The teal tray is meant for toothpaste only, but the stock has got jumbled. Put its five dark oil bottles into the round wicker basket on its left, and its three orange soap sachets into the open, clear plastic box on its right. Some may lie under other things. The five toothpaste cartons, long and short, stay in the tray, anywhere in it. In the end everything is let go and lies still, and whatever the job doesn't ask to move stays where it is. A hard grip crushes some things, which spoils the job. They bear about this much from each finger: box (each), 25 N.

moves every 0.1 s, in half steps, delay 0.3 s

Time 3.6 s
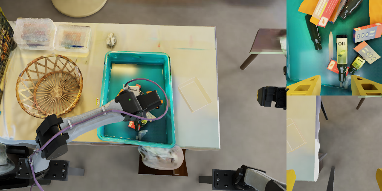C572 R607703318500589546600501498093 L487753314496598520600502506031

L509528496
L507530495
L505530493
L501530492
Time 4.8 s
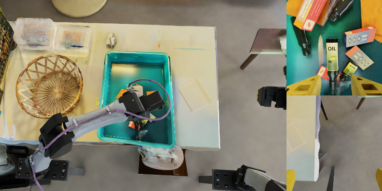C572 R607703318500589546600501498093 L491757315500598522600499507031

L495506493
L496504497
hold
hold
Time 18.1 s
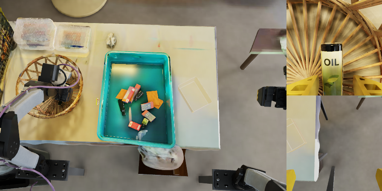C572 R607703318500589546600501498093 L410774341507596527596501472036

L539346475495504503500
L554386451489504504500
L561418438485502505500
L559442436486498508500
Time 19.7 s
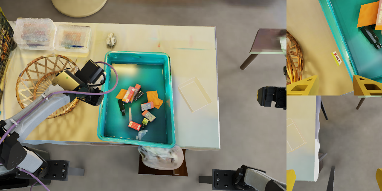C572 R607703318500589546600501498093 L451743327509598516591499459036

L560492461496494511500
L560492461496494509500
L561492459496494509500
L560494461496494509500
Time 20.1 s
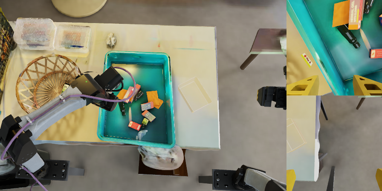C572 R607703318500589546600501498093 L465744321508599512590498457036

L560496461496494511500
L559500458494496511500
L559502458494496511500
L555510459494496511500
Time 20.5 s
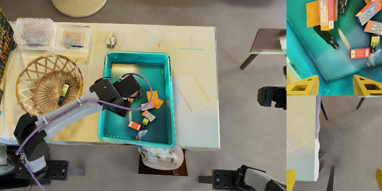C572 R607703318500589546600501498093 L478745316507599510589498455036

L555516459494494509500
L528510469496494509500
L521516474496494509500
L516516481497494507500
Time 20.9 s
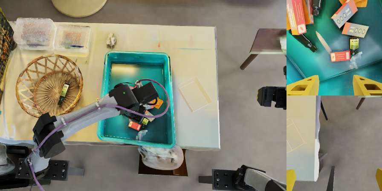C572 R607703318500589546600501498093 L492749311506600508588498453036

L521520484499494506500
L516516483499496506500
L515514487
L513510494
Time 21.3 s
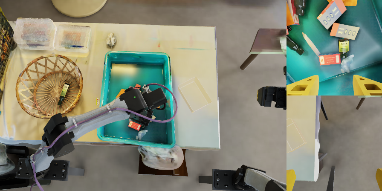C572 R607703318500589546600501498093 L496752309504600506589499454036

L515508499
L513512498
L513514498
L513516496
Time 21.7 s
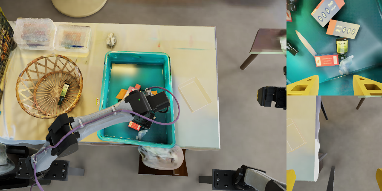C572 R607703318500589546600501498093 L497756307501600505588501453036

L511518496
L507518495
L505514493
L501508492
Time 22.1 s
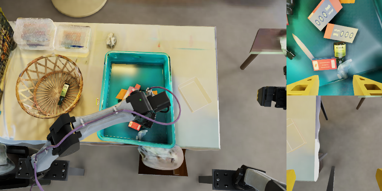C572 R607703318500589546600501498093 L498758308503600506589500454036

L500508490
L500508490499496504500
L498506489499496504500
L498506491
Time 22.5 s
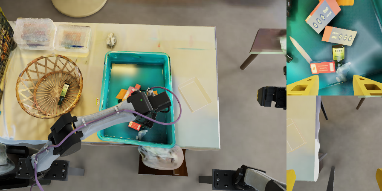C572 R607703318500589546600501498093 L499759308503600506589500454036

L497504495
hold
hold
hold
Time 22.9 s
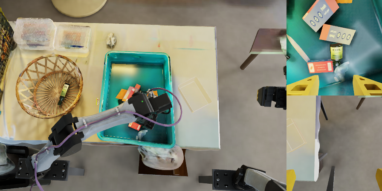C572 R607703318500589546600501498093 L499760307503600506589500455036

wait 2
L500506502
L500512502
L500514502
L499516506500498500500
L500516508502496500500
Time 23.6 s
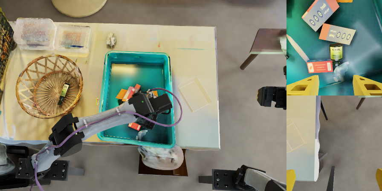C572 R607703318500589546600501498093 L499760307502600505589500455036

L500514512
L502516513
L502518513502496498500
L504516511
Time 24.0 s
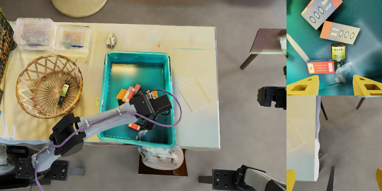C572 R607703318500589546600501498093 L498763306500600505590502456036

L504516511
L506516511502496498500
L506514511
L504516511
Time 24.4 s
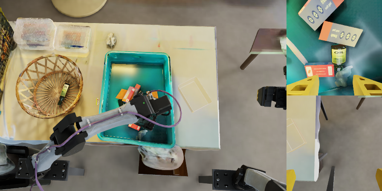C572 R607703318500589546600501498093 L498765306500600504590502456036

L504514511
L504514511
L504516511
L502518513
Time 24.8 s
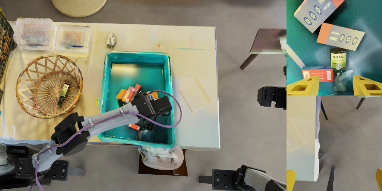C572 R607703318500589546600501498093 L499768307500600504590502457036

L502516511
L502516513
L504516513
L502516513
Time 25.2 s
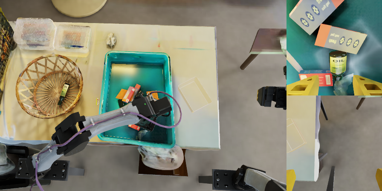C572 R607703318500589546600501498093 L499770307500600504590502457036

L502516513
L502518513
L504516513
L502516513
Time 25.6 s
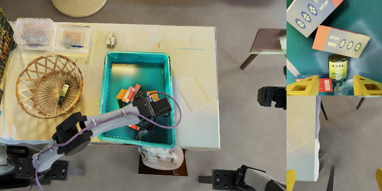C572 R607703318500589546600501498093 L499773307500600504590502457036

L502516513
L502516513
L501516515
L501518515
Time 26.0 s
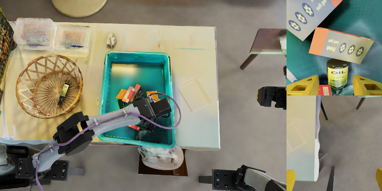C572 R607703318500589546600501498093 L499775307500600504590502457036

L501516515
L501518515
L500500500500500500500
hold
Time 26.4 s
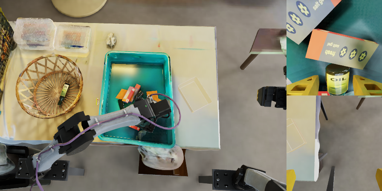C572 R607703318500589546600501498093 L499777307500600504590502457036

hold
L501500504
L501502504
L501504504
L501504506500498498495
L501504506500498498495
L499504506500498500494
L499504504500500500494
L499504504502500500494
L497504504502500500494
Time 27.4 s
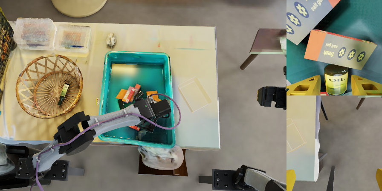C572 R607703318500589546600501498093 L500777307500600504590501457031

L497504504502500502494
L495504503502500502494
L495504503502500502494
L495504503502500502494
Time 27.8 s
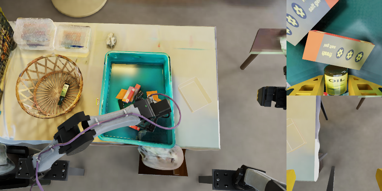C572 R607703318500589546600501498093 L500777307501600504590500457023

L495504503502500502494
L495504503502500502495
L495504503502500502507
L493474503
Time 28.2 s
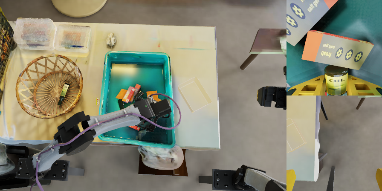C572 R607703318500589546600501498093 L500777307502600504590500457020

L493444503
L480404506
L470364509
L452352515
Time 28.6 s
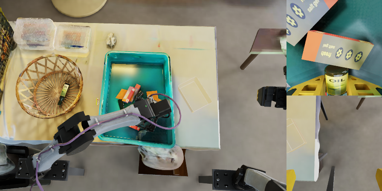C572 R607703318500589546600501498093 L500777307501600504590500457020

L435346520
L448368517505502493500
L439392513505504495500
L425418508502506500500
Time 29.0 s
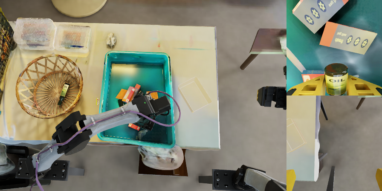C572 R607703318500589546600501498093 L496769307498600502591503459020

L407430509500506502500
L403424518502506498500
L405422519505506495500
L411422518505508493500
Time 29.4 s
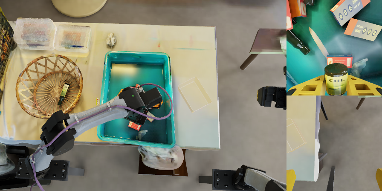C572 R607703318500589546600501498093 L486759311498600502592503460020

L415428517505510493500
L417432517505510493500
L415434517505510493500
L414436514505510493500
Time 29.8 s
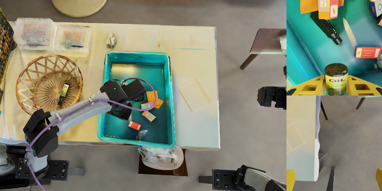C572 R607703318500589546600501498093 L473754314497600502592503461020

L414436514505510493500
L414438512505510493500
L413440510505510495500
L411444508503510494500
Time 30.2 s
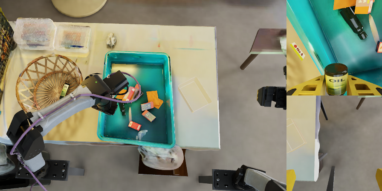C572 R607703318500589546600501498093 L459749318498600502592503461020

L409446505503510496500
L410450503503510496500
L410452501501512496500
L410454501501512496500
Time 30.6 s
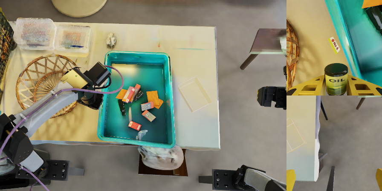C572 R607703318500589546600501498093 L447746322499600504592503462020

L413458500503512494500
L413462498503512494500
L415462498503514494500
L418462501503514494500
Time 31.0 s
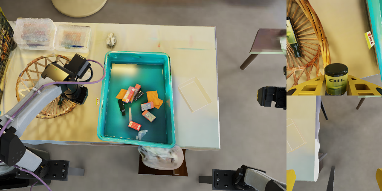C572 R607703318500589546600501498093 L432744326498600503593503463020

L420468501503514494500
L421472497503514494500
L425480498503514494500
L429486499505514493500
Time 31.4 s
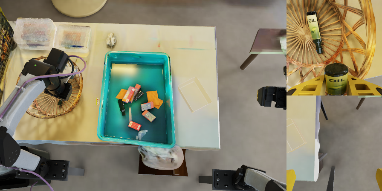C572 R607703318500589546600501498093 L418743330497600503593504463020

L441504501507514493500
L449518509510514492500
L466534516514514492500
L477542522516512491500
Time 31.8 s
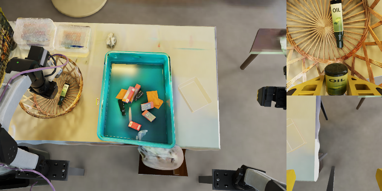C572 R607703318500589546600501498093 L403746330497600499593503463020

L494554523516512493500
L501558527516510493500
L507538528516508493500
L509534528516506493500
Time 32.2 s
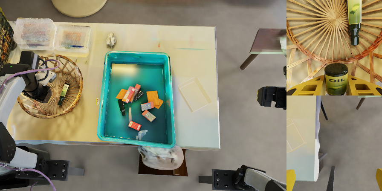C572 R607703318500589546600501498093 L396755329497600498592502461020

L509528530516506493500
L508532524514506492500
L508524522512506492500
L508514522512504492500
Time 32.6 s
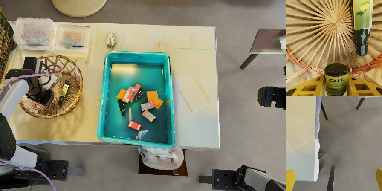C572 R607703318500589546600501498093 L395765329497600500591502460020

L508508524512504492500
L508508520511504494500
L509508518509504494500
L507506516509504494500
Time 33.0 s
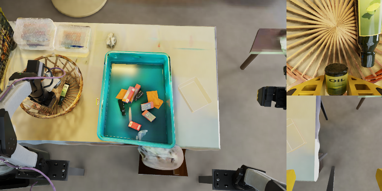C572 R607703318500589546600501498093 L395770329497600500591502459020

L507506516509504494500
L507506516509504494500
L509500516509504494500
L509494516507504493516
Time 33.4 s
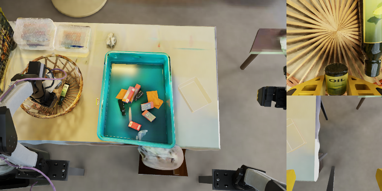C572 R607703318500589546600501498093 L395774330498600500591502459020

L507490516507504493516
L507488516507504493510
L507488516507504493500
L508488514507504493500
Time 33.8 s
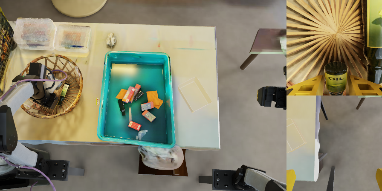C572 R607703318500589546600501498093 L395776329498600501591502459030

L508488514507504495500
L506488513507502495500
L504488511505502497500
L502488511
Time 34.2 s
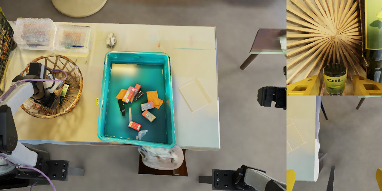C572 R607703318500589546600501498093 L396776330499600501591501458035

L500488510
L500488510
L498490510
L499492506
